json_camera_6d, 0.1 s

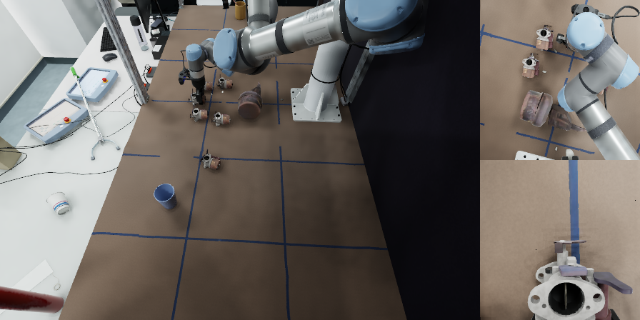R -224 -353 1449, 1 56 83, 5 -82 56, 66. L -59 -643 1028, 12 56 82, -19 -79 58, 7. Camera 1017, -1 -56 -83
{"right": {"position": [-0.224, -0.353, 1.449], "rotation": [-0.998, -0.037, 0.041, 0.054, -0.825, 0.563], "gripper": 0.066}, "left": {"position": [-0.059, -0.643, 1.028], "rotation": [-0.974, 0.224, -0.016, -0.193, -0.795, 0.576], "gripper": 0.007}}

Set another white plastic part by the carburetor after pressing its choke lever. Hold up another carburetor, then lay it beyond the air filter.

{"right": {"position": [-0.225, -0.353, 1.447], "rotation": [-0.999, -0.037, 0.039, 0.053, -0.824, 0.565], "gripper": 0.026}, "left": {"position": [-0.059, -0.643, 1.028], "rotation": [-0.974, 0.225, -0.018, -0.194, -0.794, 0.576], "gripper": 0.000}}
